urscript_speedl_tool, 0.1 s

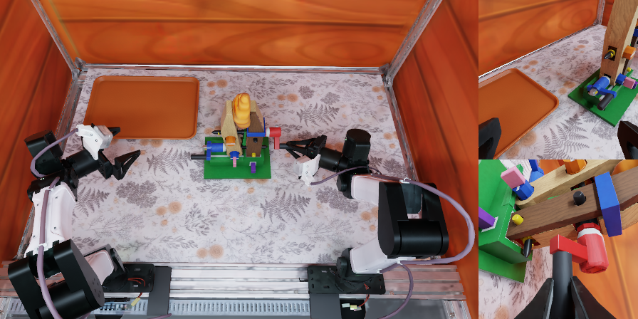R 167 816 485, -84 24 48, -2 -91 42, 14. L -268 739 445, 70 26 66, 68 3 -73, 86. Camera 957, 2 88 48, 100 -3 0

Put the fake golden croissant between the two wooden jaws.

speedl(in_tool([0.000, 0.000, 0.000, 0.00, 0.00, 0.00]), a=5) # right
rq_move(255) # right
speedl(in_tool([0.000, 0.000, 0.000, 0.03, 0.03, -0.02]), a=5) # left
rq_move(13) # left
